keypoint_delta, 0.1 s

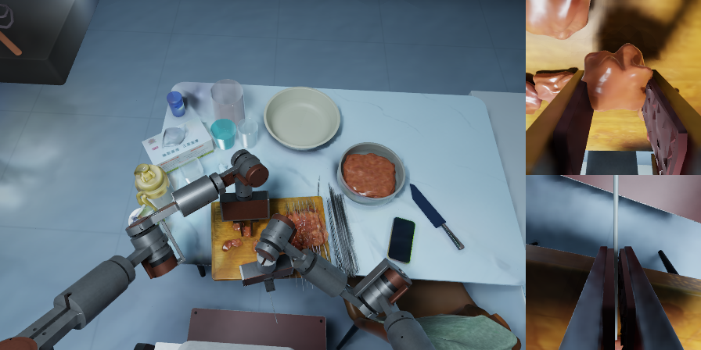R 11 1217 278, 0 100 0, -97 0 -25, 2. L -54 1195 431, 2 92 -39, 100 1 7, 24. Camera 1258, 0 88 47, 100 0 0

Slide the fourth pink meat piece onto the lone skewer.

R500500500496500499504500501 L512503505513499508525500495
